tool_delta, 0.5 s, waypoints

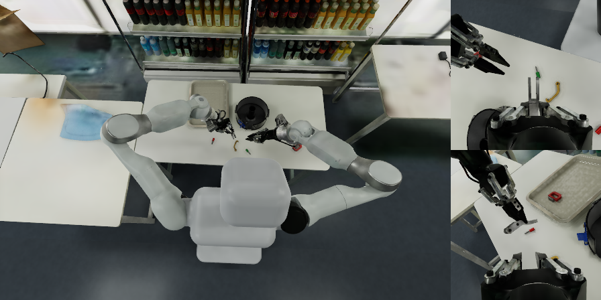R 109 1105 446, -74 65 15, 51 40 77, 24. L 25 1114 484, 51 86 -3, -81 46 -36, 17. Camera 1303, -1 95 32, 100 1 0

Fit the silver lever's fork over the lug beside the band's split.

R499501499500499500499 L504497497507510458483
